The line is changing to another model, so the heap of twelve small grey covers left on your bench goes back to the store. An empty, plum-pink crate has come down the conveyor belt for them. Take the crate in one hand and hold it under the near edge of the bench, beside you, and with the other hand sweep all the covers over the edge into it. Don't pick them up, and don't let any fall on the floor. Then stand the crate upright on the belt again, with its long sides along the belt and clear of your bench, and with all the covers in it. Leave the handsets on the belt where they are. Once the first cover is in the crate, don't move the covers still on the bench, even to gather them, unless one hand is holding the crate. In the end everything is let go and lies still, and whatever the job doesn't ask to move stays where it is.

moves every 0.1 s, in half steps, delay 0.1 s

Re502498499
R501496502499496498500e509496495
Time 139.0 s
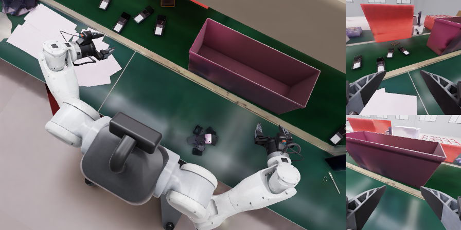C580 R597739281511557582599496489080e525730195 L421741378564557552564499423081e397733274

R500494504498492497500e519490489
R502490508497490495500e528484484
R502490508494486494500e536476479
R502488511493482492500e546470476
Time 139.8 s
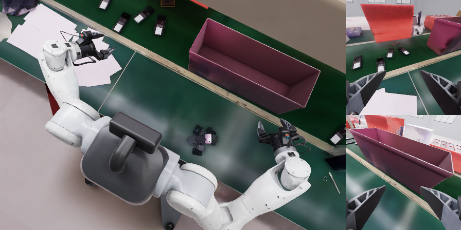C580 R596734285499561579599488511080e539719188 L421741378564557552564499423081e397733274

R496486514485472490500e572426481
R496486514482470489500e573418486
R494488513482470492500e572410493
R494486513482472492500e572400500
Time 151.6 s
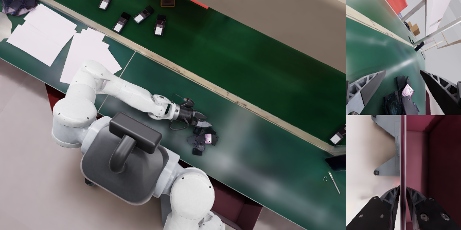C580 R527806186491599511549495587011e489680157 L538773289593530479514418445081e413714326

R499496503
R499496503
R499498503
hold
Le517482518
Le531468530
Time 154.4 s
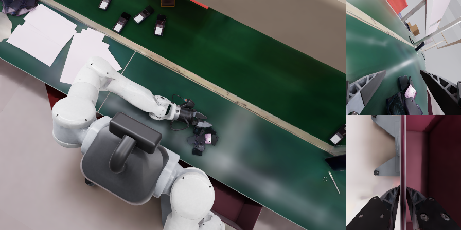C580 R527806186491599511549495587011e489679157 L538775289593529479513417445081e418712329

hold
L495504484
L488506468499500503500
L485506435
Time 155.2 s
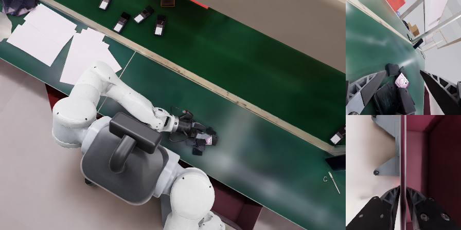C580 R527806186491599511549495587011e489679157 L536775272594529481514418444081e420716325

L477510396498520504500
L475512401498530504500
L473514400499538505500
L473514409500538504500
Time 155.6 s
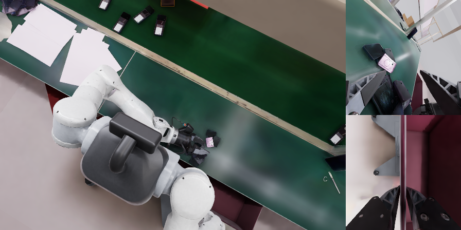C580 R527806186491599511549495587011e489679157 L534774255590528466505417444081e424718323

L471514410500538504500
L468514412500538504500
L465514414502538503500
L461514416502540503500
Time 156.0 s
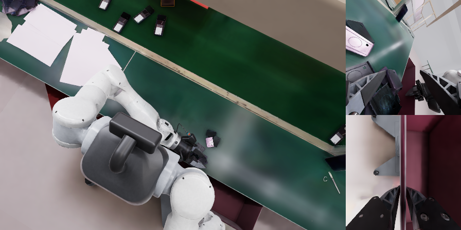C580 R527806186491599511549495587011e489679157 L531774238578528444490418444080e431717323

L458514418500540504500
L462514425500538504500
L463514427502538503500
L470500452502526503500
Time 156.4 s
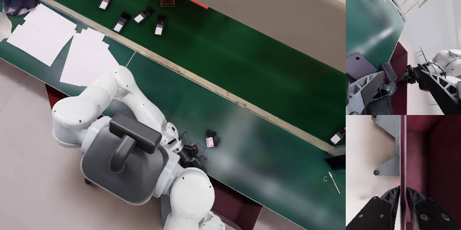C580 R527806186491599511549495587011e489679157 L525774223560529425476417449080e439716322

L482484480501512502500
L511454524500492500500
L525432552500480500500
L541450576499478498500
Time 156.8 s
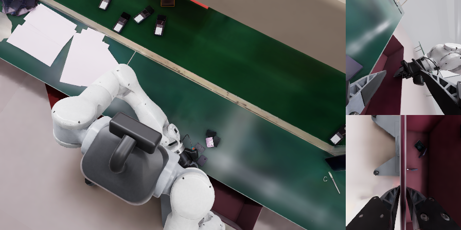C580 R527806186491599511549495587011e489679157 L523769221557531424476417449080e440714323

L550476587499482498500
L555496595502482499500
L557500599502482499500
L557502599502482499500
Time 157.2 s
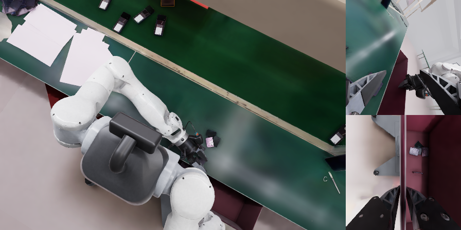C580 R527806186491599511549495587011e489679157 L534764241568530433483417447080e436709329

L557502599503482501500
L554500598501482502500
L554498598500482500500
L554502598502480499500
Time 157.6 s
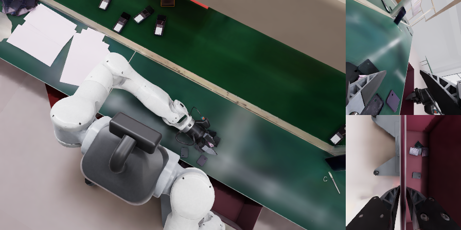C580 R527806186491599511549495587011e489679157 L544764257574530440490417445080e436707330

L554504598502480499500
L554518594500482500500
L552532590500482500500
L530524552500490500500
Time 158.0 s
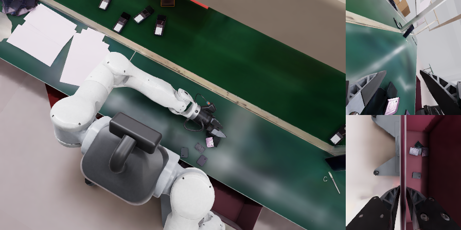C580 R527806186491599511549495587011e489679157 L555767277582530451497417444080e437707330

L509510516
L501500497
hold
hold
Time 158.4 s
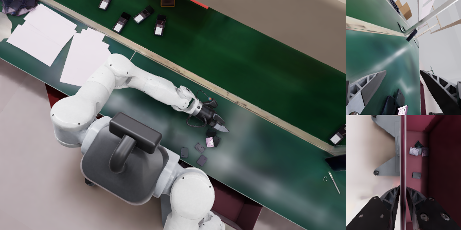C580 R527806186491599511549495587011e489679157 L557769281583530453498418443080e435708330

L457496481500488500500
L414492462500476500500
L386494443497474502500
L388490442496474500500
L404504449497478499500
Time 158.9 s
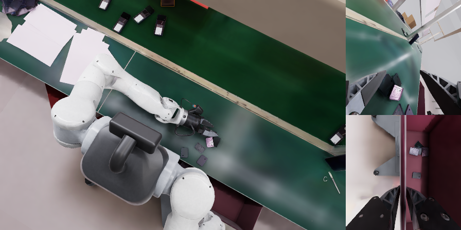C580 R527806186491599511549495587011e489679157 L542767276590530470508418443080e424710330

L417520451497482502500
L452540468497492502500
L480554477
L493540481501504502500
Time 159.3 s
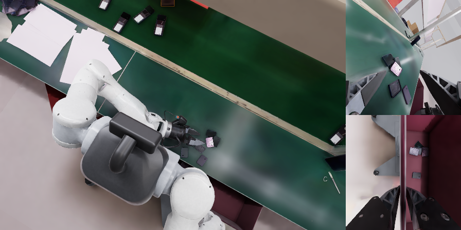C580 R527806186491599511549495587011e489679157 L528772268593529478513417446080e415714327

L492522466501510502500
L489506441500524500500
L483506422500534500500
L481506414503538501500
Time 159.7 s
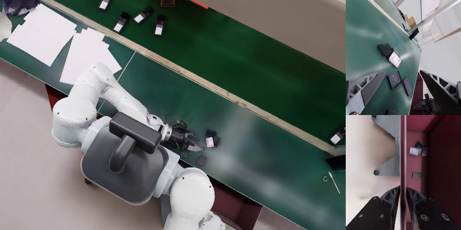C580 R527806186491599511549495587011e489679157 L527775259590529467507417445080e418716325

L482506416503538501500
L478506418501538502500
L476506422501538502500
L471506425501538502500
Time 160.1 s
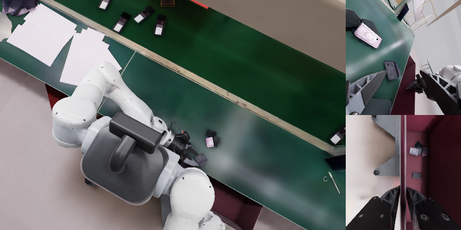C580 R527806186491599511549495587011e489679157 L523775241577529444491417445080e425715325

L468506428503536501500
L470506432503536501500
L470506432500538500500
L483492462502524499500
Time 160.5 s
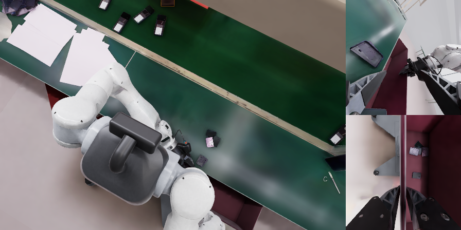C580 R527806186491599511549495587011e489679157 L517775225559529425477417449080e433715325

L493480488503508501500
L513452523500492500500
L531430549500482500500
L552450574501480497500
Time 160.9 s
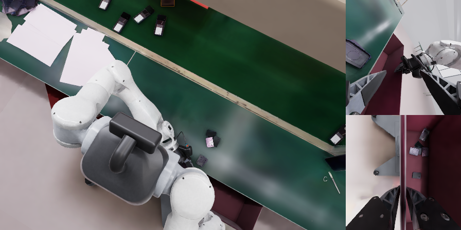C580 R527806186491599511549495587011e489679157 L518767226558531425477417449080e435712327

L565476580501482497500
L572498590502480499500
L571500588502482499500
L570504589501482502500
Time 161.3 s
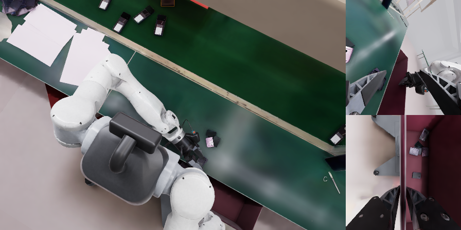C580 R527806186491599511549495587011e489679157 L530764240567530432482417447080e434708330

L571500588502482499500
L572498585502482499500
L572500585500482500500
L571500588502482499500
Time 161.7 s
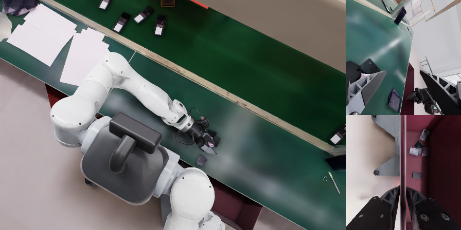C580 R527806186491599511549495587011e489679157 L544764258575530441490417445080e436707330

L571502588502482499500
L564516588502482499500
L559532586500482500500
L532526551500488500500
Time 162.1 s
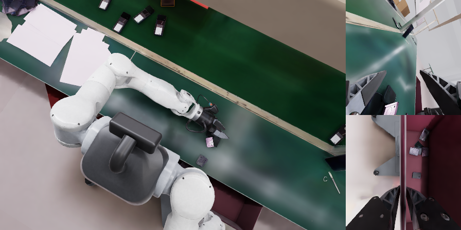C580 R527806186491599511549495587011e489679157 L558766275582530451496418444080e440707329

L509510516
hold
hold
hold
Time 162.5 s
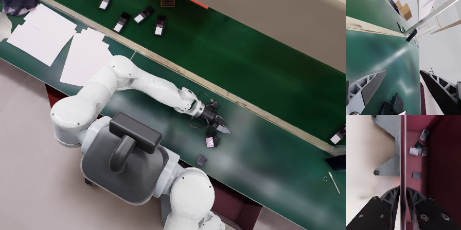C580 R527806186491599511549495587011e489679157 L560769280584530454498418443080e441709327

L500512496500496500500
L498526492500492500500
L494534490499492503500
L493536492499492503500
L492524482
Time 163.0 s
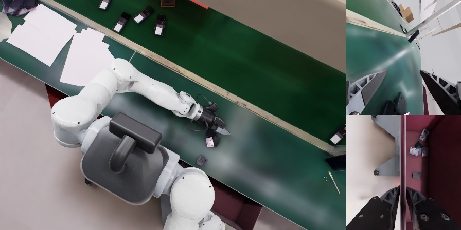C580 R527806186491599511549495587011e489679157 L560773279586530458502417444080e441711326

L486518471
L477506448
L467504431
L460504422
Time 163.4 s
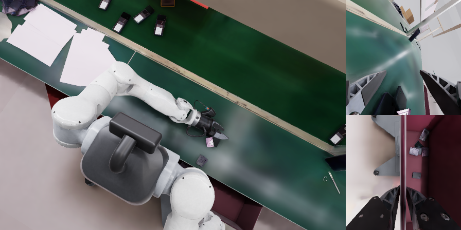C580 R527806186491599511549495587011e489679157 L557776272587530460502418443080e440714324

L459504424
L461504423
L460506422
L458508418
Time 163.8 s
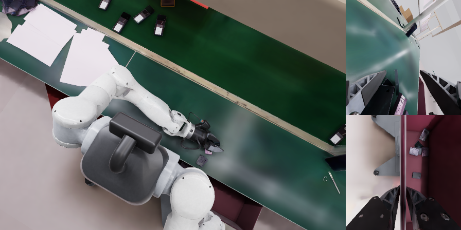C580 R527806186491599511549495587011e489679157 L549775255587530461502418443080e437717321

L458504418
L459506420498514501500
L457506421498524501500
L457506430501530502500
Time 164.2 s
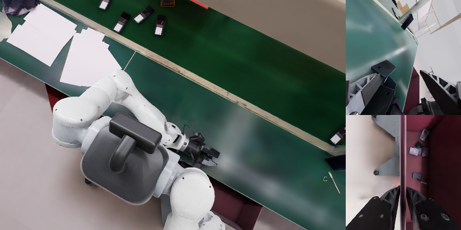C580 R527806186491599511549495587011e489679157 L543775241585529455499417444080e437719319

L457506430501536502500
L459506436501536502500
L460506438503536501500
L461506440503536501500
